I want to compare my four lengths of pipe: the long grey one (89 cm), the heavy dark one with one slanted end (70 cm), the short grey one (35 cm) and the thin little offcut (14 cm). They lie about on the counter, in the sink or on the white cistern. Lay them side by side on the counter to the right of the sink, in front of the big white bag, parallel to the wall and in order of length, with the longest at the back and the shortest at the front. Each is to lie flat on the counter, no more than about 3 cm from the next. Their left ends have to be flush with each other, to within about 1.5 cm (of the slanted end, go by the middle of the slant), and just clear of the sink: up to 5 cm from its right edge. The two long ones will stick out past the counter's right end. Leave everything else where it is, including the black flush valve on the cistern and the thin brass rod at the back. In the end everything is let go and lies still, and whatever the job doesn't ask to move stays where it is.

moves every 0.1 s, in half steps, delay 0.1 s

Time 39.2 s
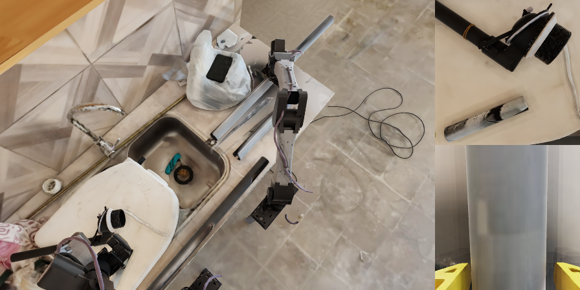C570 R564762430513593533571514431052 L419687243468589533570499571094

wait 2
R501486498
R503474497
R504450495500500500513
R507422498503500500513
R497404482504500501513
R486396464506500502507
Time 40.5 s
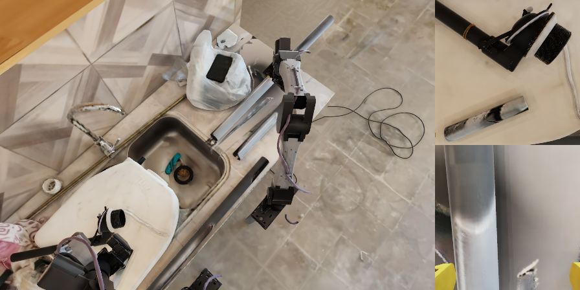C570 R564747413514595526571509430072 L419687243468589533570499571094

R461480435498498506500
R456476420496498507500
R460470445502498507500
R463472445501498508500
R461480435498498509500
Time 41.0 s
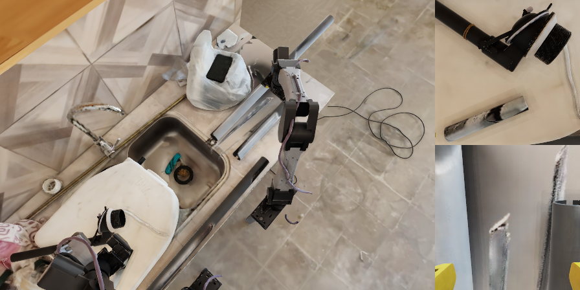C570 R561746400513597522572506431072 L419687243468589533570499571094

R457484418495498509500
R461482440499498507500
R461480440499500507500
R462486431496500507500
R460488415495500509500
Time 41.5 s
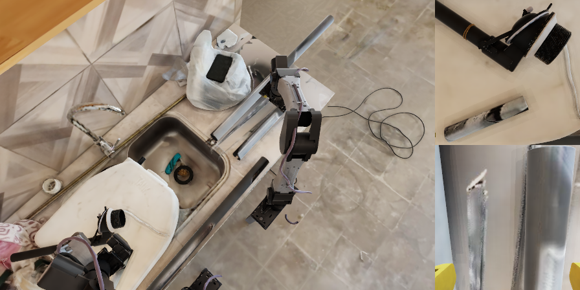C570 R558744386511598518572504431072 L419687243468589533570499571094

R467486437496500507500
R467486434495500509505
R465490427493500508505
R459492409492500509500
R465490436496500507500
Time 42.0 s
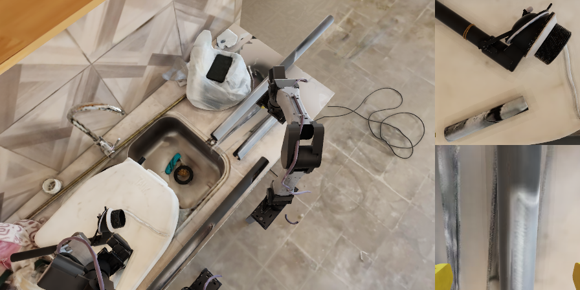C570 R555743372510599514573502432077 L419687243468589533570499571094

R467490434495500509500
R467494424493500508500
R462494409491500508500
R468492436495502509500
R470494437495502509500
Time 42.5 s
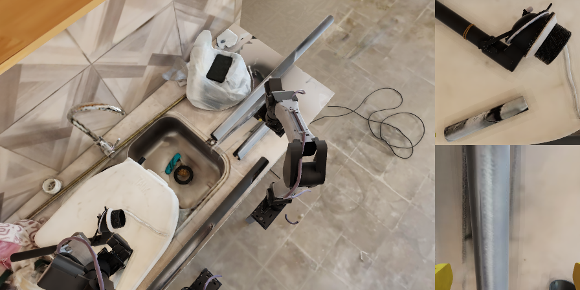C570 R551741357508599510574501432077 L419687243468589533570499571094

R470498424491502508500
R465498409491500508500
R470496434493502508500
R471498433493502508505
R470502421491502508505
